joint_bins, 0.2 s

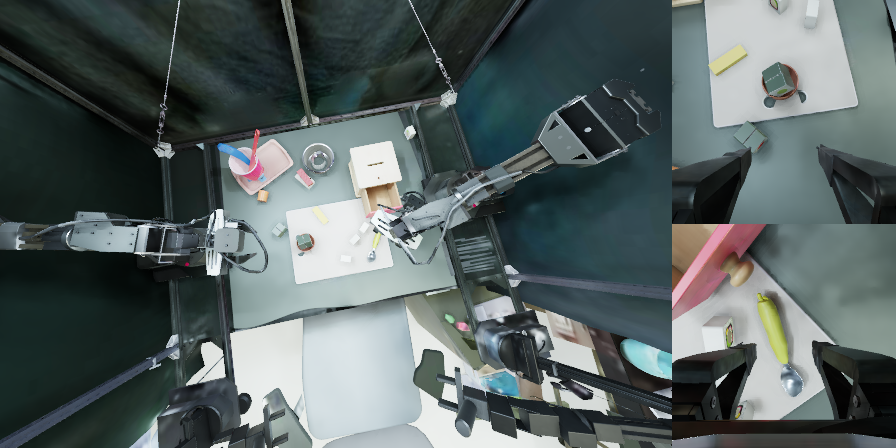R joints 17 -3 34 -1 58 154, -91 -176 78, 0 0 -100, -71 -70 0, 46. L joints -13 -41 49 2 52 -4, -43 224 185, -9 -50 -86, -98 17 0, 53. Camera -122 3 715, 16 -3 -99, -20 -98 0

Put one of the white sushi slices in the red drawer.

128 128 128 128 128 128 193 128 128 128 128 128 128 220
